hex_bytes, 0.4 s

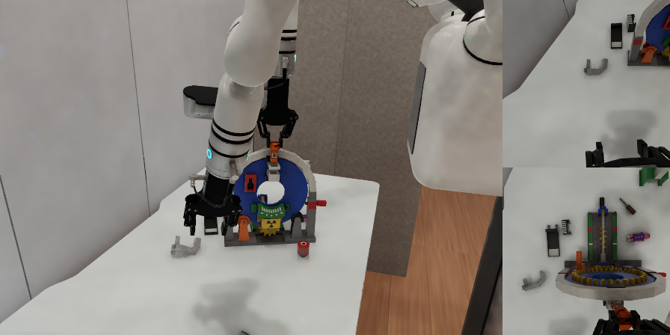R 50 254 793, -3 100 1, 100 3 7, 22. L -71 334 575, -22 92 33, 96 15 23, 48. Camera 515, 0 37 93, 100 0 0

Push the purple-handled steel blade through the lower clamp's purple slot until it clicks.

7E58098607FB81C7F2FFF8008008008008008003B2
